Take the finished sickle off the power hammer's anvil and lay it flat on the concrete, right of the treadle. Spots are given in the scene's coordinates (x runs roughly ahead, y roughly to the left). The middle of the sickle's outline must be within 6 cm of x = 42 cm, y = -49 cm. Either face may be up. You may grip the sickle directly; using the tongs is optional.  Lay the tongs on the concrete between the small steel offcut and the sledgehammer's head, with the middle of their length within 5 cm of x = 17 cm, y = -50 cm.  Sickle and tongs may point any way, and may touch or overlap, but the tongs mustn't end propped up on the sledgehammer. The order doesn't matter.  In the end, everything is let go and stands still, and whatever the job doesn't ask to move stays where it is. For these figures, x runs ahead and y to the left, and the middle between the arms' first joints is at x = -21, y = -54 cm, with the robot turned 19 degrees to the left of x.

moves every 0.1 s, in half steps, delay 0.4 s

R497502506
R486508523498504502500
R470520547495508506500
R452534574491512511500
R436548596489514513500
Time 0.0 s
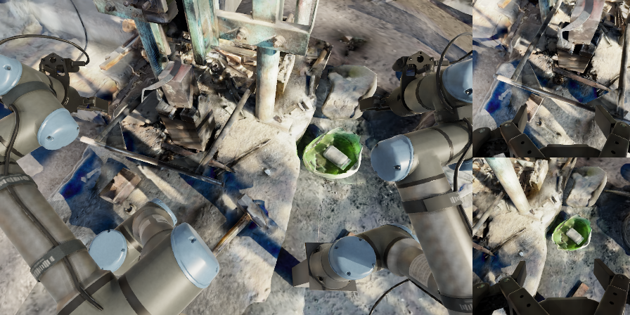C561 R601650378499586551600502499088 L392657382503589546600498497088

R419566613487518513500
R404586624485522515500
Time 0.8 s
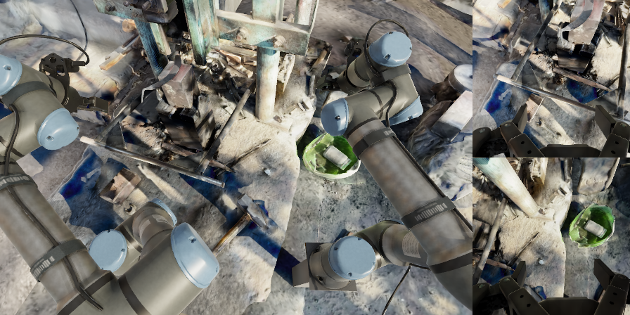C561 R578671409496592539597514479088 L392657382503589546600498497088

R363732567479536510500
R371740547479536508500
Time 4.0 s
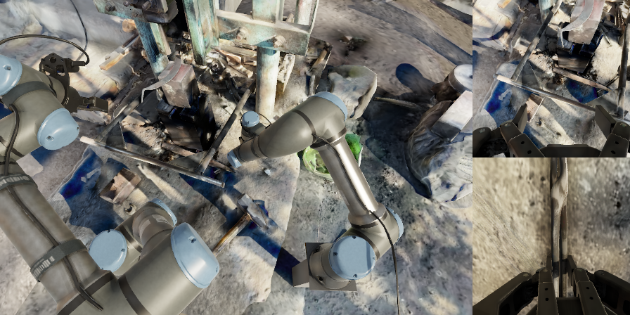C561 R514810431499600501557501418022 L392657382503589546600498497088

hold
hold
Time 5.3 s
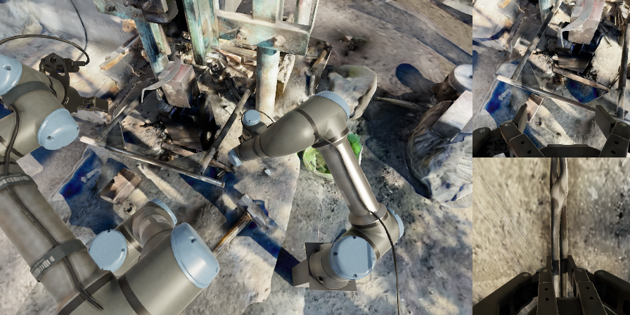C561 R515808431499600501567502426022 L392657382503589546600498497088

R508498501500464500490
R508498501500464500490
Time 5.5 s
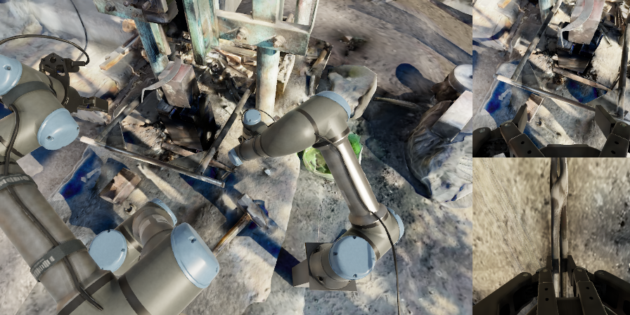C561 R516808431499600501577502436022 L392657382503589546600498497088

R508494501500464500490
R508490501500464500490
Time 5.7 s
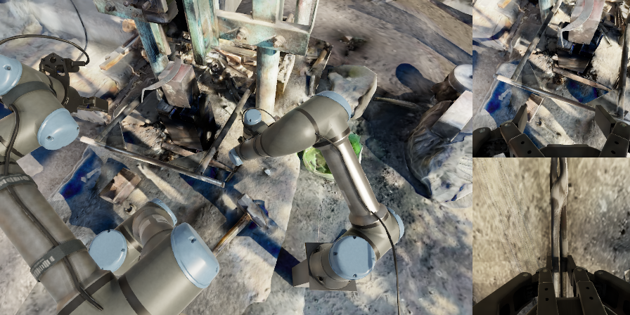C561 R516808431499600501584501445022 L392657382503589546600498497088

R506446498500476500490
R506404498500488500490
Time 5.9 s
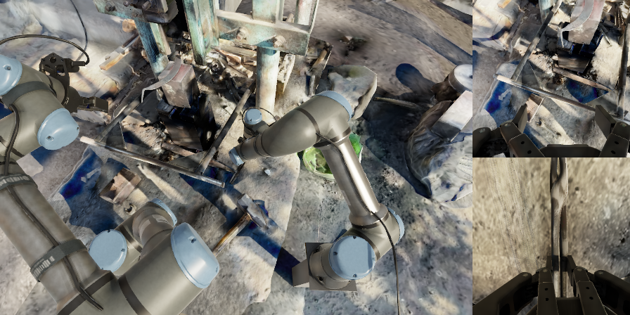C561 R517807431499600501588501453022 L392657382503589546600498497088

R515388485500482502490
R530406471500468500490
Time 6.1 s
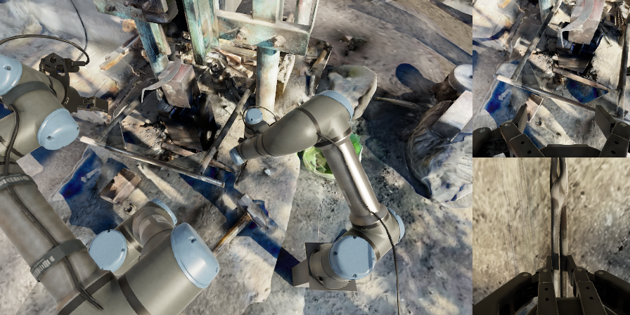C561 R518807432499600501594501466022 L392657382503589546600498497088

R537432461500460500490
R535440465500464500490
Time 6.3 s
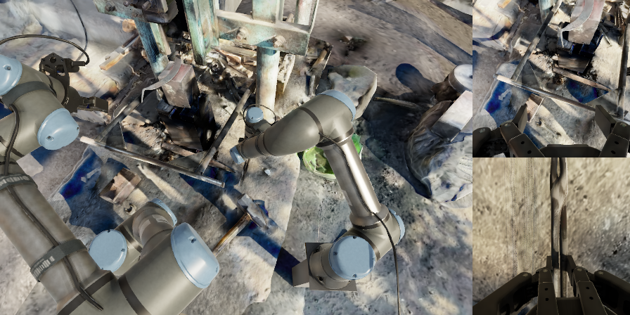C561 R518802431499600500596501473022 L392657382503589546600498497088

R520468480500478500490
R509486491500492500490
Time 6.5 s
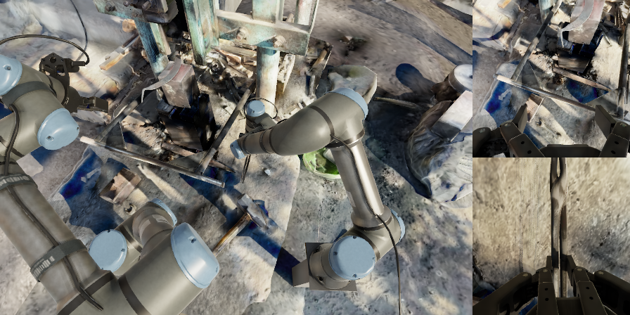C561 R520792430499600500598501479022 L392657382503589546600498497088

hold
hold
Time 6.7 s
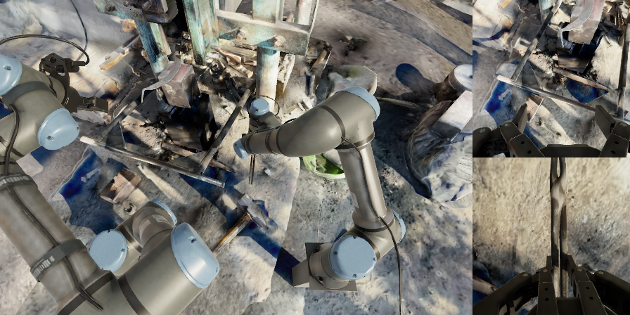C561 R523785426499600500600501491022 L392657382503589546600498497088

hold
hold
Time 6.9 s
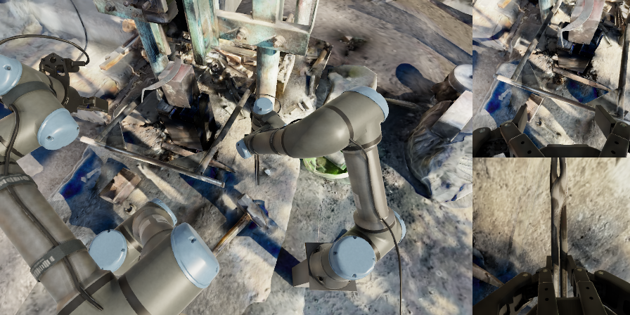C561 R525782425499600500600501498022 L392657382503589546600498497088

R493514485500492500490
R481542441500472500490
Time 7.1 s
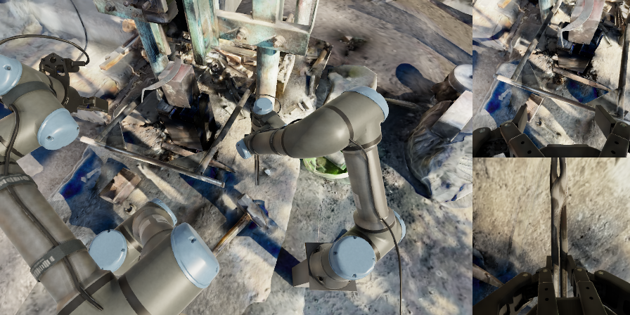C561 R525782425499600500600501497022 L392657382503589546600498497088

R471576386498448500490
R469594342498430500490
R480590329498426500490
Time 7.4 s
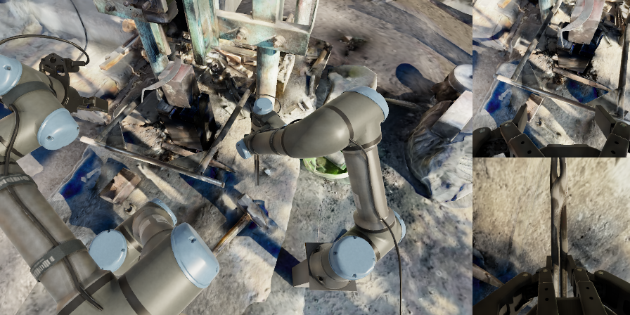C561 R525782425499600500600501498022 L392657382503589546600498497088

R493570346500432500490
R503544395500454500490
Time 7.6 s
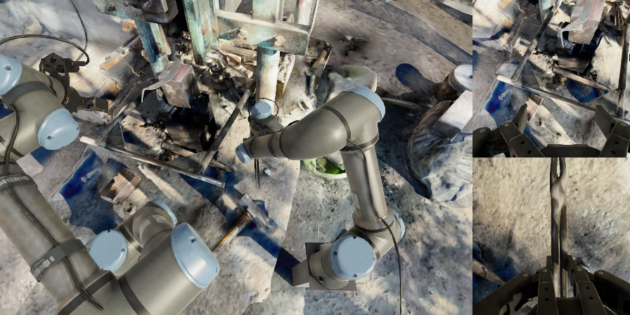C561 R523787419499600500600501508022 L392657382503589546600498497088

R504520452500478500490
R501504488
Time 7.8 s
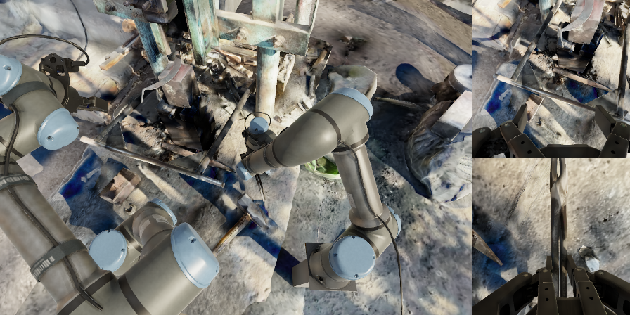C561 R521793408498600499597502524022 L392657382503589546600498497088

R500500500
hold
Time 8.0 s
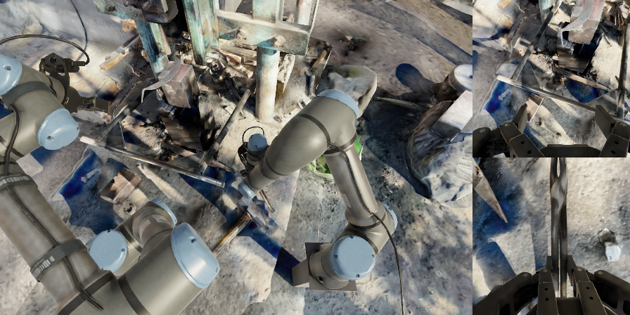C561 R520801391499600499587502549022 L392657382503589546600498497088

hold
hold
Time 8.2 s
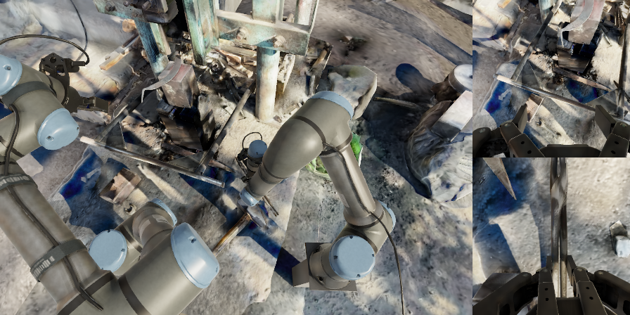C561 R520803387499600499584502553022 L392657382503589546600498497088

R500508500
R500516500
R500524500
R500524500
R500522500
R500520500
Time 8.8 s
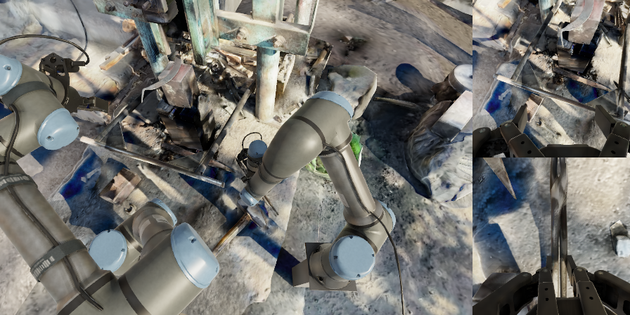C561 R520803387499600499584502554022 L392657382503589546600498497088

R498512502500500502525
R498504502500500502525
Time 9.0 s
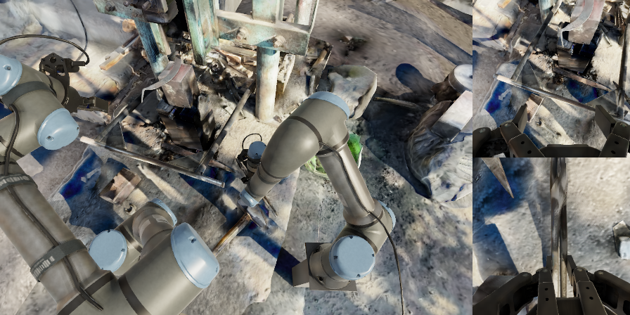C561 R520805387499600499584502554022 L392657382503589546600498497088

R498498500500500500525
R500498500500500500517
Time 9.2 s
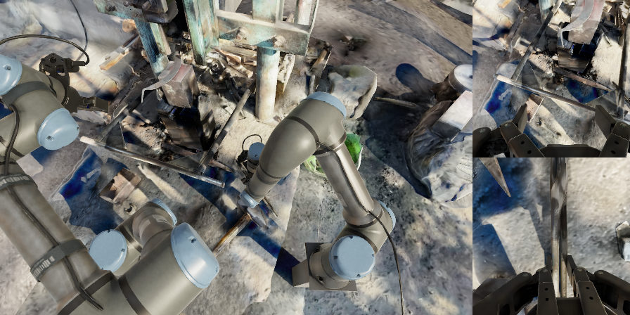C561 R520807387499600499584502554022 L392657382503589546600498497088

R500484500
R500470500
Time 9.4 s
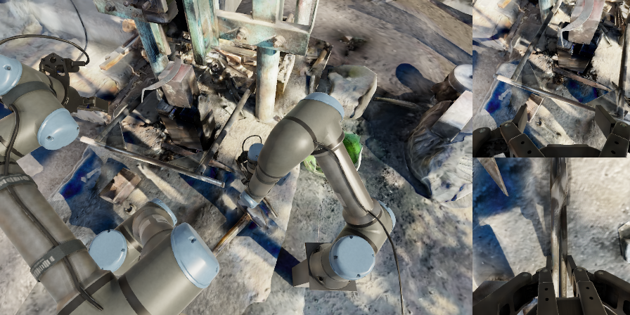C561 R520808387498600499584502554026 L392657382503589546600498497088

R504434498
R510410497
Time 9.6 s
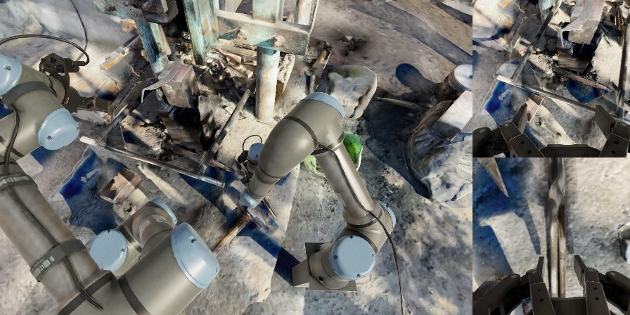C561 R520808387498600499584502554044 L392657382503589546600498497088

R528388496502504500500
R546388492502508500500
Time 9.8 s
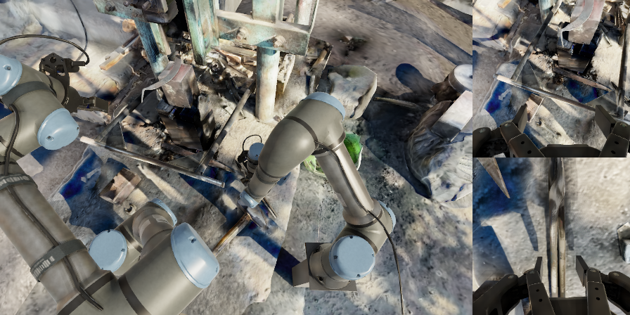C561 R520807387498600499584502554047 L392657382503589546600498497088

R567392488504512500507
R575396486504512500507
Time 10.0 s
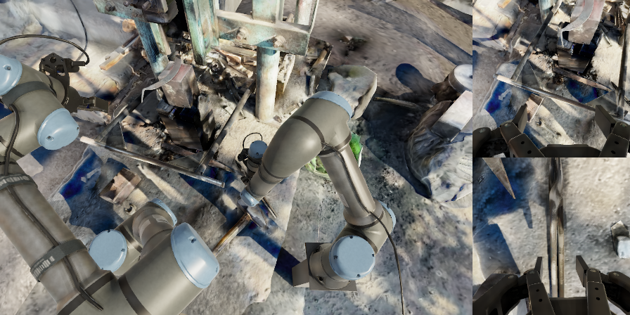C561 R520801387498600499584502554047 L392657382503589546600498497088

R581400485504512500511
R579400485504512502505
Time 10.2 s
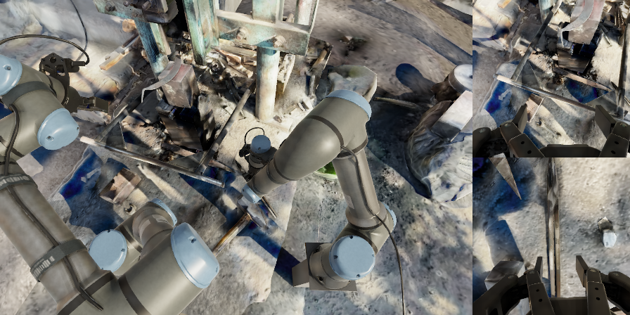C561 R523791387498600500585502553047 L392657382503589546600498497088

R581400487504512502508
R581400487504512502500
